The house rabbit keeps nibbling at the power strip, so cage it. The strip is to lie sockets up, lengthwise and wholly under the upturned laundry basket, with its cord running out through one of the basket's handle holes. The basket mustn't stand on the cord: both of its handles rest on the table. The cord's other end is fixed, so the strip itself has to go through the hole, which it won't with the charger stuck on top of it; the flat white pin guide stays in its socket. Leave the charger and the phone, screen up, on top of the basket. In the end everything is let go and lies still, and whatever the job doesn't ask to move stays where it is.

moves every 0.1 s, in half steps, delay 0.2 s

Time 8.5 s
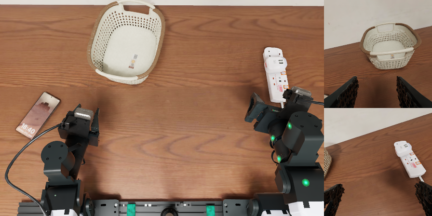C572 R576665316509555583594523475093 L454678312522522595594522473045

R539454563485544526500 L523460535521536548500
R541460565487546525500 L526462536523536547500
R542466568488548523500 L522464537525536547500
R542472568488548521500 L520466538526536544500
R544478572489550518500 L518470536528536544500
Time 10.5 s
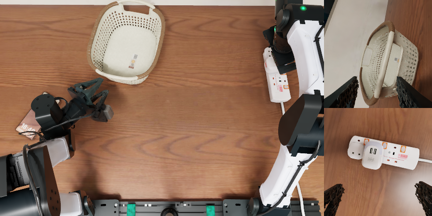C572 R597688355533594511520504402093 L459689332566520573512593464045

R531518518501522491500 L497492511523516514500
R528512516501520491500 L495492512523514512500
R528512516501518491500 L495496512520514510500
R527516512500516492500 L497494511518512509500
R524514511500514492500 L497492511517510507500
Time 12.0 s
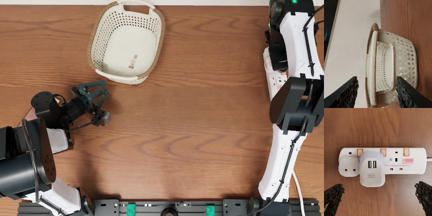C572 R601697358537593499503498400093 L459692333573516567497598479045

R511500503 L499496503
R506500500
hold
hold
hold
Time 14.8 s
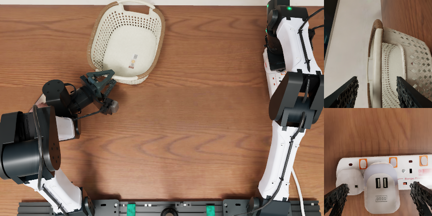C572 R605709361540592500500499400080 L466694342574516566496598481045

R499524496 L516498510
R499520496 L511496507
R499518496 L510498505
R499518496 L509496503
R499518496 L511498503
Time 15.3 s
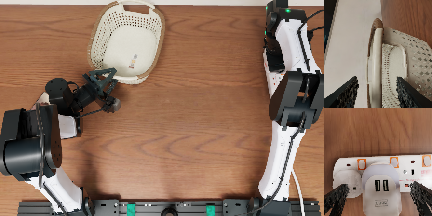C572 R605710361540592499500499400080 L467694343573516566496598481045

R499518496 L509498501
R499516496 L504498501
R499512498
R498506501
hold
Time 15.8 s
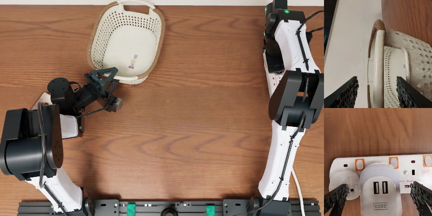C572 R605712361540592498500498400080 L468693344573516567496598481045

R499496503
R499496503
R499496503
R499494503
R499496503
R499496503
R499496503
R499496503
R501496502500500500460 L500500500500502500460
R501496502502500499460 L500500500500502500460
R501496504502500499460 L500500500502502499479
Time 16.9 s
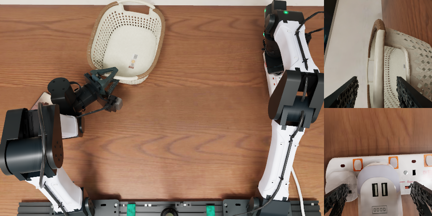C572 R605713361540592498499498400058 L468693344573516567496598481022

R501498502500500500460 L500500500502502499490
R501498502500500500460 L500500500500502500490
R501498502502500499460 L499500498500502500490
R501498504
R501498502
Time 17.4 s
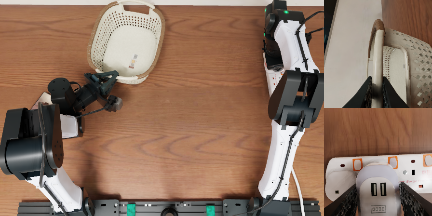C572 R605713361539592497499497400049 L468693344573516567496598481011

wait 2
R501494502 L502486499504502499490
R500490500 L502474499
R501484502 L502462499508500498490
R501480502 L501450502510498497490
R499476503 L499440503512498498490
R501476504 L499432503516498499490
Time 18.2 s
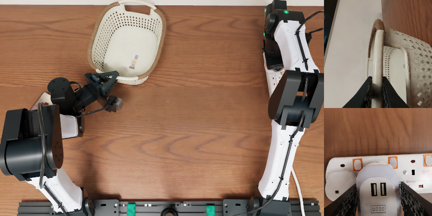C572 R605712361539592497499497400049 L468692343574515566498598480011

R501478502 L499428503519498500490
R501476502 L499430503519498500490
R501468502 L497428503517496501490
R501458502 L497430503516496499490
R501452504 L497428505519496500490
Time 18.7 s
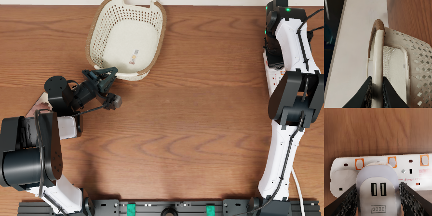C572 R605708361539592498499498400049 L468684343574512566499599484011

R500454500 L495428506519496500490
R500470500 L495438506517496501490
R501492497 L496448508515496502490
R500506494 L496456508513496502490
R500508494494500500490 L494458508513496502490
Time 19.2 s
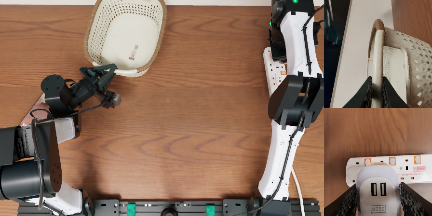C572 R605700362540592501499501400049 L468680343574509567500599486011

R502508493 L495456510515496502490
R500506494 L497456509515496502490
R501502496 L497462509513496502490
R501500496 L496476508511496501490
L495490506506496500490
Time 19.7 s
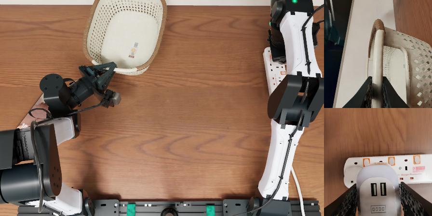C572 R605701362539592498499498400049 L468675343574507567499600491011

L495500504
L497506503
L499504503
L499504503
L498504501
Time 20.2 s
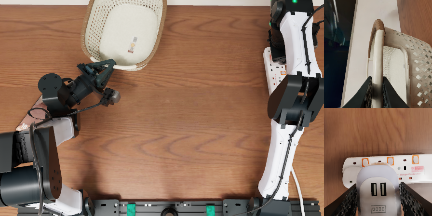C572 R605701362539592498499498400049 L468674344573505568499600493011

L498504501
L500504500
L500504500
L500504500
L500504500
R494490495500488500490 L500480500488500489490
R487482492501476497490 L501454502476500478490
R478472484499464498490 L503432501470498470490
R472444484503456497490 L503410501474498464490
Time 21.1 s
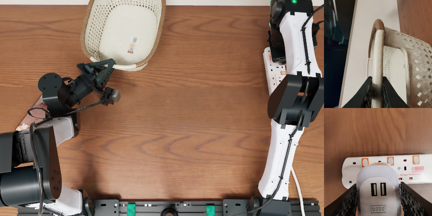C572 R605705360539592498504496400049 L468673344573508568506598482011

R471430486508454498490 L501412502473498462490
R466432485505452496490 L501428502467498460490
R461444483501450497490 L503440501464500459490
R461454483499450498490 L503442501465500456490
R461456483500450500490 L503442503465500456490
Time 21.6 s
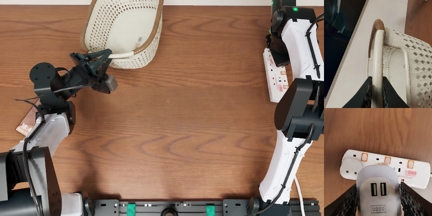C572 R602697358541591510529498404049 L468660345573504568528589464011

R459454483503450501490 L504444501463500457490
R455454485504450501490 L505448503463502457490
R455454483504448501490 L505448503465502456490
R453456483503448501490 L507454502463504457490
R455460483503448501490 L507458502462508458490
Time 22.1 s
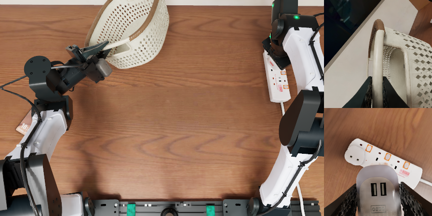C572 R598691355538590521553498415049 L468653347573501568549569447011

R453462483505448503490 L509462503462510459490
R452462481505448503490 L509468503460512460490
R450462482505448503490 L509480503456516461490
R451462484507448502490 L509490503454518462490
R451464484507448502490 L510500505451520463490
